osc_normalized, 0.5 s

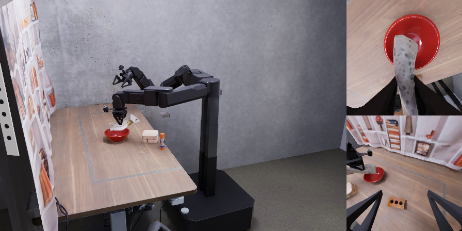R 623 -247 280, 80 38 -47, 43 -90 0, 99. L 690 118 127, -4 1 -100, -51 -86 1, 32. Base. Camera 1034 1903 829, -34 -88 -34, -93 36 0

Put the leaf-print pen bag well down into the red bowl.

[0.000, 0.000, 0.000, 0.000, 0.000, 0.000, -0.98, 0.010, -0.101, 0.009, 0.016, 0.032, -0.032, 1.00, 0.000, 0.000, 0.000]
